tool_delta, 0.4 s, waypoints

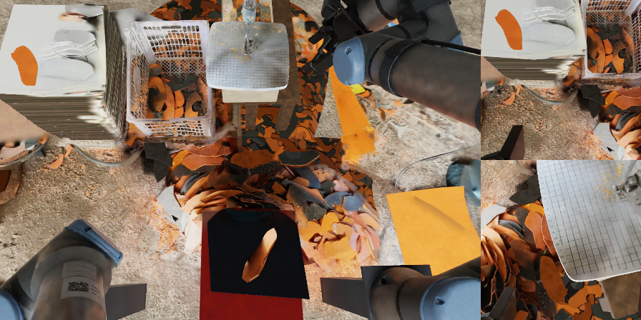R 174 622 508, -52 85 10, 26 5 96, 88. L -469 346 286, -3 88 47, 100 1 6, 88. Camera 758, 1 94 35, 100 -1 0

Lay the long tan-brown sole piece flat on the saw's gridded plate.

R490498587512511473500 L502503506499499505500
